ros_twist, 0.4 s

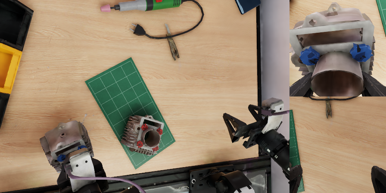R 256 -256 216, 61 16 -78, 24 -97 -1, 89. L 140 188 129, 48 20 -86, 29 -96 -6, 55. Camera 306 207 714, 0 -33 -94, -2 -94 33

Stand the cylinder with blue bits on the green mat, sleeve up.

right_twist: {linear: {x: 0.000, y: 0.000, z: 0.000}, angular: {x: 0.00, y: 0.00, z: 0.00}}
right_gripper: {position: 0.090}
left_twist: {linear: {x: 0.024, y: 0.003, z: 0.047}, angular: {x: 0.00, y: -0.19, z: 0.01}}
left_gripper: {position: 0.043}
